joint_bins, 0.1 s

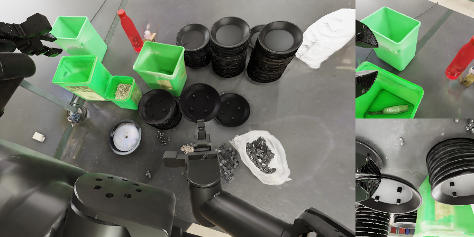R joints -21 -77 91 -136 30 48 -16, 314 -225 160, 77 28 -57, 53 19 82, 5. L joints -4 47 -9 -131 -72 68 -92, 436 417 338, 53 23 -82, -64 -53 -56, 38. Camera 108 -324 857, 27 26 -93, 30 -94 -18

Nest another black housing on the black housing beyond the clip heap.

129 136 120 139 108 132 121 0 128 128 128 128 128 128 128 94
